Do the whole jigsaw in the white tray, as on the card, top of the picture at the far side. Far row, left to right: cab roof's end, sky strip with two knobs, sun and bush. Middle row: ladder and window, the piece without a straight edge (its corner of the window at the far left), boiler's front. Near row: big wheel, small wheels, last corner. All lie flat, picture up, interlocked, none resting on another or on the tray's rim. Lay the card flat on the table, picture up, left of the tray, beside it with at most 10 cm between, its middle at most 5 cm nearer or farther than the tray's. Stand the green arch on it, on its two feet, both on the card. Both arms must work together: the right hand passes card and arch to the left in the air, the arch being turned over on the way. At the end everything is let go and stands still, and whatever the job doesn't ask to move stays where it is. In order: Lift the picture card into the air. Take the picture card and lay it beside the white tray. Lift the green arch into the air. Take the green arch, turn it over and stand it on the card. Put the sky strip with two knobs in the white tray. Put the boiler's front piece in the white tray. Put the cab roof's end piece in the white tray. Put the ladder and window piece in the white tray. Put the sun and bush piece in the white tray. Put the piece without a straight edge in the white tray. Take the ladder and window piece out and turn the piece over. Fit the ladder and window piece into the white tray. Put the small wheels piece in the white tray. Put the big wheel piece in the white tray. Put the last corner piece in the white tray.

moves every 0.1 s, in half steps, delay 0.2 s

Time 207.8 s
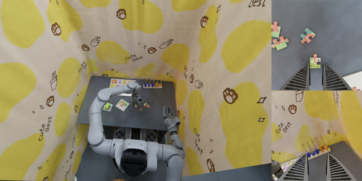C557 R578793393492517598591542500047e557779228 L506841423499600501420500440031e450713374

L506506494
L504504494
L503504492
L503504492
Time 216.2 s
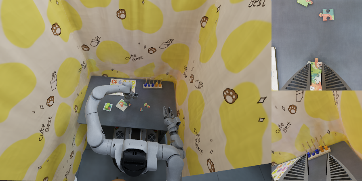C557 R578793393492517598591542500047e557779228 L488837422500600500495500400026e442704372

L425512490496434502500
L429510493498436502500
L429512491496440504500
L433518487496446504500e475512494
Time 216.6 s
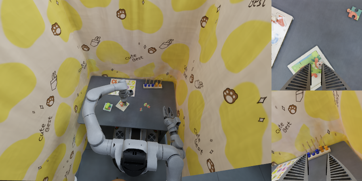C557 R578793393492517598591542500047e557779228 L478836423502600501541501409026e432709372

L446510496498450502500
L452504508502458502500
L456510503500464502500
L468514496498474502500e494490496
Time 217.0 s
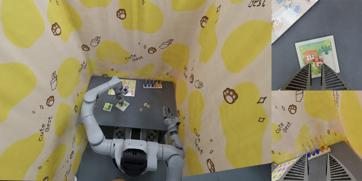C557 R578793393492517598591542500047e557779228 L468838421501600500572500430026e426713371

L478510504500482500500e502480500
L493496519504490500500
L497498514
L498502504
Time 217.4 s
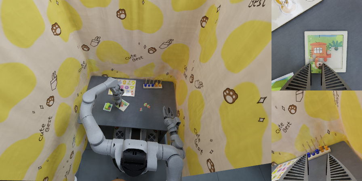C557 R578793393492517598591542500047e557779228 L462842420500600499582499443026e424713370

Le512476501
Le512476501
L507488514
L505494508
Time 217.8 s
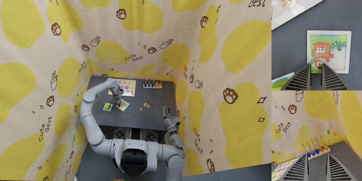C557 R578793393492517598591542500047e557779228 L461843420499600498583500445026e425712370

L500496504
L494500500
L496500500
hold
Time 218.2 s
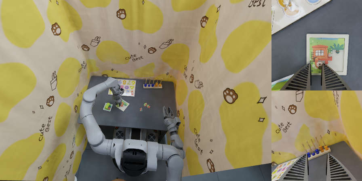C557 R578793393492517598591542500047e557779228 L463842421500600499583499445026e426711370

hold
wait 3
L500502502
L500504502
L500504502e514484503
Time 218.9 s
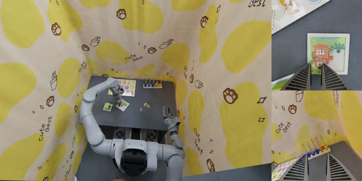C557 R578793393492517598591542500047e557779228 L462842421500600499583500444026e427710370

L500506502e516480503
L509496509
L509496507
L506498502
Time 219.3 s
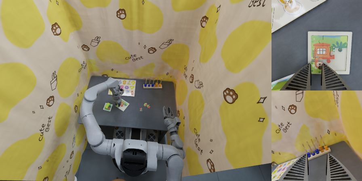C557 R578793393492517598591542500047e557779228 L461843421499600499583501444026e429709371

hold
hold
hold
hold
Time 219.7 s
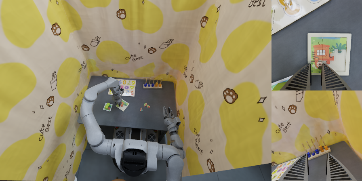C557 R578793393492517598591542500047e557779228 L462843422499600499583500444026e429708371

hold
hold
hold
L500500502
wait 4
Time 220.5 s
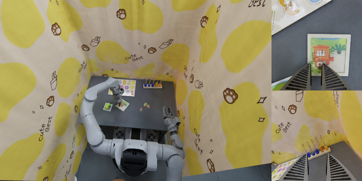C557 R578793393492517598591542500047e557779228 L462843422500600499583500445026e429708371

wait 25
L500500498
hold
hold
hold
hold
hold
hold
hold
hold
L500500500500500500514
L500500500500500500506
hold
hold
hold
hold
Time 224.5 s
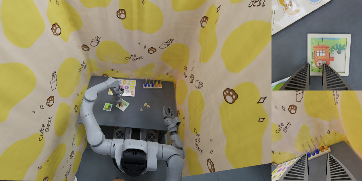C557 R578793393492517598591542500047e557779228 L462843422500600500583500444032e429708371

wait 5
L500496500
L500490500
L504484500500506500500
L506478498500512500500
L516478499502526500500e520468499
L526482496502536500500e528464500
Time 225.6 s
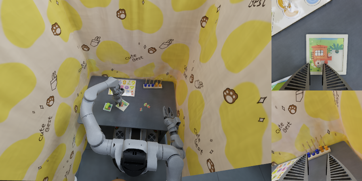C557 R578793393492517598591542500047e557779228 L463841421500600499582499443032e429707371

L548480504504550500500
L554490498502558502500
L561498489500568500500
L567498489500574500500
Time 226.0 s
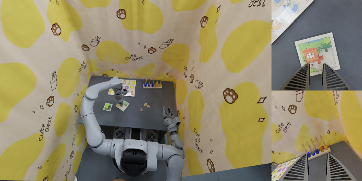C557 R578793393492517598591542500047e557779228 L469838420500600500562500421032e434701371

L575496488502582500500
L579494490502588500500
L583494488500590498500
L583496486502592498500e534498499
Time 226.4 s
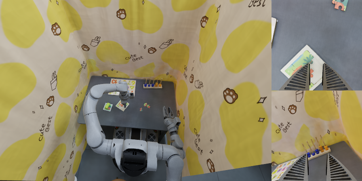C557 R578793393492517598591542500047e557779228 L481838417499600500512500401032e442697371

L583496484502592500500e530504502
L581502478498590500500
L579504480498588500500
L573504480500586500500
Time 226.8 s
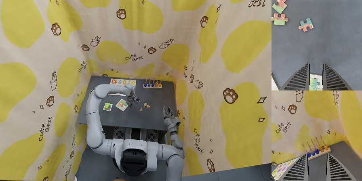C557 R578793393492517598591542500047e557779228 L497837415500600501449501414032e450696371

L569504481500582500500
L563504481500576502500
L555508484500566502500e534534501
L551510484500560500500e532538502
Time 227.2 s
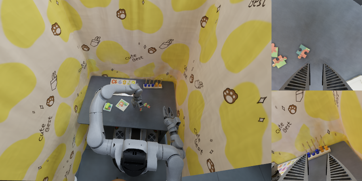C557 R578793393492517598591542500047e557779228 L510837413501600501412501452032e458698371

L535520485498548502500
L533520487498538502500
L521520492500524500500
L512520495500514500500
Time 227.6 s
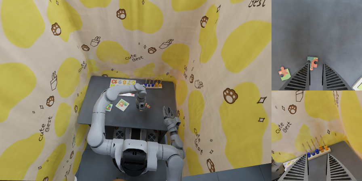C557 R578793393492517598591542500047e557779228 L520839411500600501400500496032e466704370

L504514498500506500500
L502512498
L498508502
L496506502
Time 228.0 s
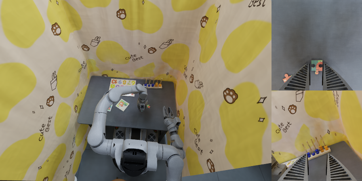C557 R578793393492517598591542500047e557779228 L523841410501600500400501504032e469707370

L498504500
L498504500
L498502502
L498502502
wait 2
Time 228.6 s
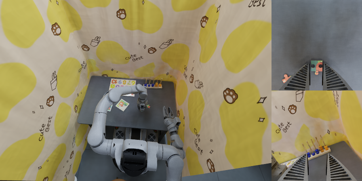C557 R578793393492517598591542500047e557779228 L523842410501600500400501504032e469708370

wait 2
L498504500
L498510502500500502500
L500510502
L500508500
L498506500
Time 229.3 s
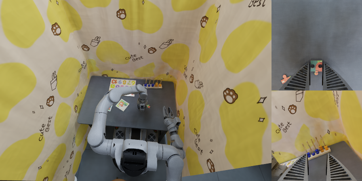C557 R578793393492517598591542500047e557779228 L523843410500600501400500504032e470708370

L498504500
L500504500
hold
L500504500
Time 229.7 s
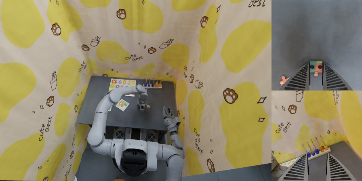C557 R578793393492517598591542500047e557779228 L523844410500600501400500504032e470710370

L500504500
L500504500500500502495
L500504500500500502495
L498504500500500500495
L496504498500498500495
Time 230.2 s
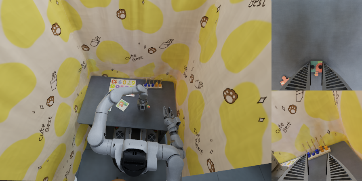C557 R578793393492517598591542500047e557779228 L523844410500600501400500505027e471710370

L496504500500498500495
L496504500500500500495
L500500500500500500507
L500500500
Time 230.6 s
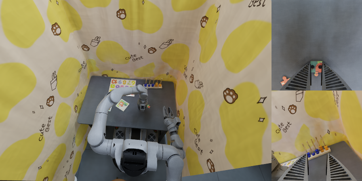C557 R578793393492517598591542500047e557779228 L523844410500600501400500505026e471710370

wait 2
L500496500
L500490500
L490480503500494500500
L483470507500488500500
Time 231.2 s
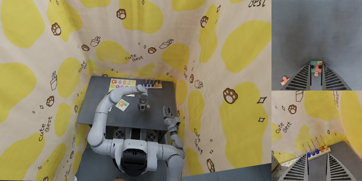C557 R578793393492517598591542500047e557779228 L523844410500600501400500505026e470709370

L461468515500472498500
L443470518500460498500
L418480526502446500500
L408486527502440500500
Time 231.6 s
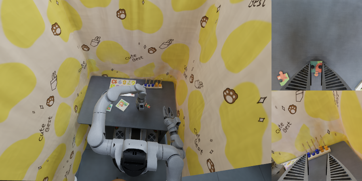C557 R578793393492517598591542500047e557779228 L520841410500600500400500497026e466706371

L400492528502436500500
L398494530502432498500e408492501
L400498528500434498500e412500499
L403506521498438500500
